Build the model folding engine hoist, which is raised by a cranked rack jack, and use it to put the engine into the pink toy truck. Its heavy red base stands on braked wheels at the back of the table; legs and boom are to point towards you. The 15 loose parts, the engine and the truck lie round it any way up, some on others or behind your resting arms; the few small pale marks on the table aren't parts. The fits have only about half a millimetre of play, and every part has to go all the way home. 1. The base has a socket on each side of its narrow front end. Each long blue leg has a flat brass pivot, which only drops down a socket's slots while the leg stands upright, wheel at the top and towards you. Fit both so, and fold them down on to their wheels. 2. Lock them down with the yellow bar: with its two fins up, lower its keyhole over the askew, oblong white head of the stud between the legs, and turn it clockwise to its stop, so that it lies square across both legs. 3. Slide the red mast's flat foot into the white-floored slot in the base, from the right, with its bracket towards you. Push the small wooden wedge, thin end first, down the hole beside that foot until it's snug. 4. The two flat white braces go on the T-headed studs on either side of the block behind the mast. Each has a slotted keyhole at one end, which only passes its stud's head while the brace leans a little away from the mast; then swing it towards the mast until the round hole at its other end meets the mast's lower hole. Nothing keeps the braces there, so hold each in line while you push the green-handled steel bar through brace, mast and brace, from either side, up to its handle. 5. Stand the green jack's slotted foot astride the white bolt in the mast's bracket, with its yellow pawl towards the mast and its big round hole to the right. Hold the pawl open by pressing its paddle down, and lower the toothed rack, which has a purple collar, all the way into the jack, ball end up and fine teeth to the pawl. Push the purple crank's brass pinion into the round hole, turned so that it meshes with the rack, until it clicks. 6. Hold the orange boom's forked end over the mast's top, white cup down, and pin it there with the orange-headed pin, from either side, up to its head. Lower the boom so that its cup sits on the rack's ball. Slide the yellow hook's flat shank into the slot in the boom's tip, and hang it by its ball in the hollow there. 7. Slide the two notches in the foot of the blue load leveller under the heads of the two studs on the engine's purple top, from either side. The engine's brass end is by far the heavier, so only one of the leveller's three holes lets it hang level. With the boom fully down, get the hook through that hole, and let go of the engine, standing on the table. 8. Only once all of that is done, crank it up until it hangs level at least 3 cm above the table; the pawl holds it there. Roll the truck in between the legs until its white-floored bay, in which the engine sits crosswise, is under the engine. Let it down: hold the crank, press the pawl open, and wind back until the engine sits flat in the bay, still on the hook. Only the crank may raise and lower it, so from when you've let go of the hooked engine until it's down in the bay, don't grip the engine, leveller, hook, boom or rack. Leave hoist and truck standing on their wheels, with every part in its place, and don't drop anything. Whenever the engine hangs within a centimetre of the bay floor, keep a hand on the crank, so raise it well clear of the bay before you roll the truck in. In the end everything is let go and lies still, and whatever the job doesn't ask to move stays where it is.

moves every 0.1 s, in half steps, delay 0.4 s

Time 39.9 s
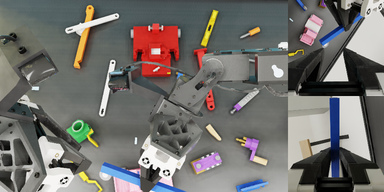C575 R496633248455550426518586548010 L477610258562578495554452431029

R499502510512492540490 L501496502
R499502513514492539490
R497502514514494539490
R498506516514496539490
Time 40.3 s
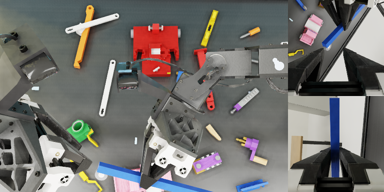C575 R495632250449542425490584554010 L477610258562578494554452431029

R499504517515498538490
R499506510508498523490
R501506509509500521490
R500510512511498524490
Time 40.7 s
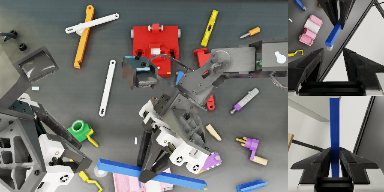C575 R494631252443535426466572560010 L477610259563578494554451431029

R501510509510500520490
R501508509508500516490
R503508508508500516490
R502508506505500511490
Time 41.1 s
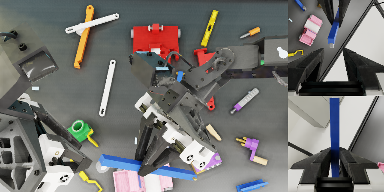C575 R493631255438530428453559565010 L477610259563578494554451431029

R503508501
R505508497
R505510497
R505508497
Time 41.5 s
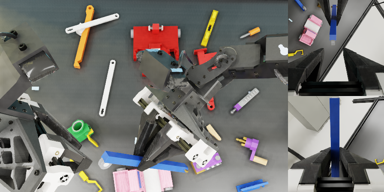C575 R493631256434527430446548569010 L477610259563578494554451431029

R503508498
R502504499
hold
hold
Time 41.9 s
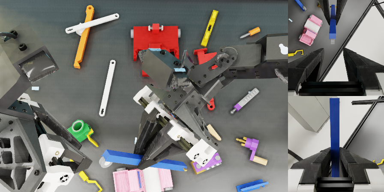C575 R493631257434526430446547569010 L477610259563578494554451431029

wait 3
L512516500502498499500
L523528502
L527538501
L522532505
L519530504
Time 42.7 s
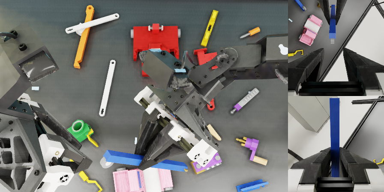C575 R493632257434526430446548569010 L478610258563577494554451431029

R499504503 L518528502
L517528501
L514526500
L513524498
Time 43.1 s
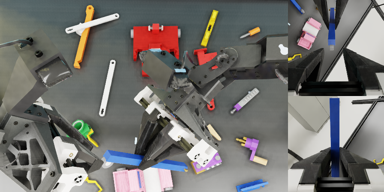C575 R493632257434526430446548569010 L481613259564577494553451431029

L513522501
L511522502
L508518502
L507518500
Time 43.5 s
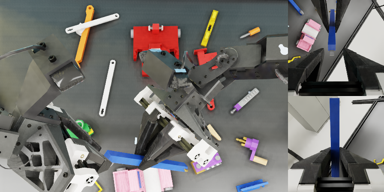C575 R493632257434526430446548569010 L483616258564577494553451431029

L507514503
L505512504
L505510504
L503510501
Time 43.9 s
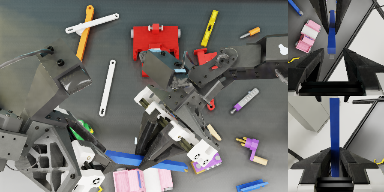C575 R493632257434526430446548569010 L485618258564577494553451431029

L503510501
L503506501
L501506502
hold
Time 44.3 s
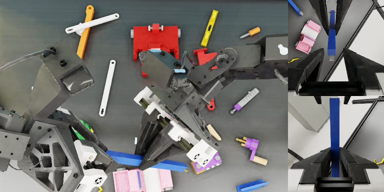C575 R493632257434526430446548569010 L485619258564577495553451431029

hold
hold
hold
hold
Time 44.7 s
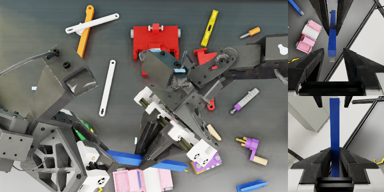C575 R493632257434526430446548569010 L485620258563577495554452431029

hold
L500500500502500499472
L499502498500500500472
L501498497500500500485
L499500498500500500489
L499498498500500500489
L499498498500500500489
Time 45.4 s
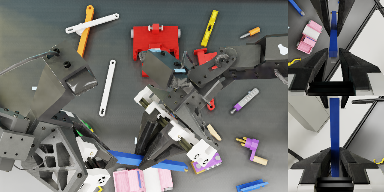C575 R493632257434526430446548569010 L485620259563577496554452431014

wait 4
R500502500499500498514
R501498497500500500513
R500500500500500500511
hold
hold
hold
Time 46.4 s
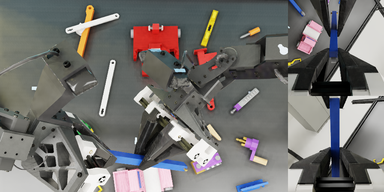C575 R493632257434526430446548569016 L485620259563578496555452432012

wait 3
R514494515
R527488527
R543492548504504495500
R555498559508506490500
R542500542507504493500
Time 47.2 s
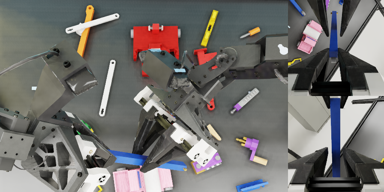C575 R493632257434526430446548569022 L485620259563578496555452432012

R526524529515508486500
R516548521521514477500
R512560526527520475500
R509562525531522478500
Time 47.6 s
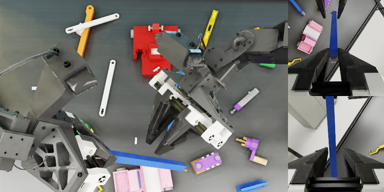C575 R500632265433530432449549571022 L485620259563578496555452432012

R505556530534524483500
R503550534535526487500
R501544545535528491500
R499542553534530494500
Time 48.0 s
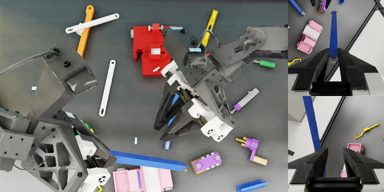C575 R502640271432547444464546581022 L485620259563577496555452432012

R498538563532530498500
R498538570531530499500
R501528552522522500500
R503530555522522500500 L507504510502498503490
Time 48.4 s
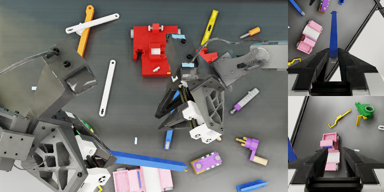C575 R502649278429561466484532593022 L485620259563577496555452432012

R504534564523524502500 L511506521503494508490
R503532560521522503500 L515508526501492509490
R505532566520520506500 L520510545500486512490
R509534576520522506500 L524512556502484513490
